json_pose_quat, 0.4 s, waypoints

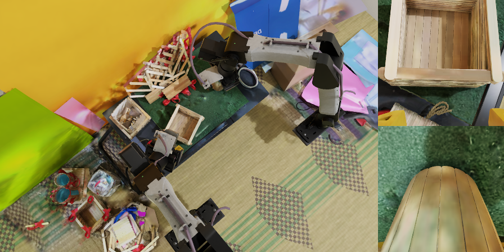R 354 -96 274, 11 -4 -99, 98 -16 12, 61. L 263 211 291, 29 -66 -69, -89 -46 6, 48. Camera 85 269 1184, 21 -16 -96, -62 -79 0
{"right": {"position": [0.354, -0.096, 0.274], "rotation": [0.051, 0.760, 0.647, 0.032], "gripper": 0.061}, "left": {"position": [0.263, 0.211, 0.291], "rotation": [0.228, 0.791, -0.469, 0.320], "gripper": 0.048}}

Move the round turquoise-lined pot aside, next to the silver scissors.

{"right": {"position": [0.359, -0.105, 0.273], "rotation": [0.056, 0.763, 0.643, 0.029], "gripper": 0.092}, "left": {"gripper": 0.047}}
